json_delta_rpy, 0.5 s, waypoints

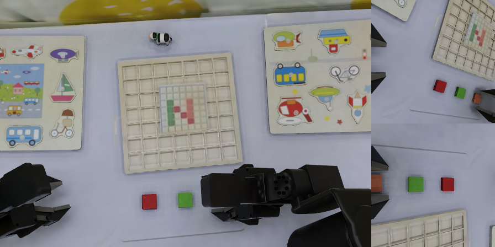R 210 -59 31, -1 50 -86, 100 1 0, 34. L 219 220 71, 17 -48 -86, -94 -34 0, 35. Camera 158 5 837, 23 -1 -97, -4 -100 0

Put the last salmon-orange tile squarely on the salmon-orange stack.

{"right": {"position": {"x": 0.4, "y": -0.1, "z": 18.0}, "rotation": {"roll": 0.0, "pitch": -0.1, "yaw": 0.0}, "grip": 0.33}, "left": {"rotation": {"roll": 0.0, "pitch": 0.0, "yaw": -0.1}}}
